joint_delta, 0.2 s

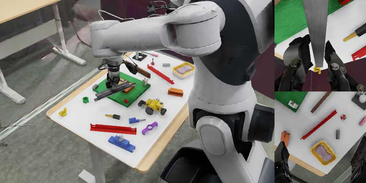R joints -72 -37 77 -127 -34 4 86, 369 -237 263, 35 24 -91, 57 -82 0, 109. L joints 8 -76 21 -68 51 -53 -44, 428 101 87, 3 10 -99, -84 54 3, 19. Camera -219 846 883, 43 -64 -64, -83 -56 0

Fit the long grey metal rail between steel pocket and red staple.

R500500500500500500500499 L472484547507625469632481
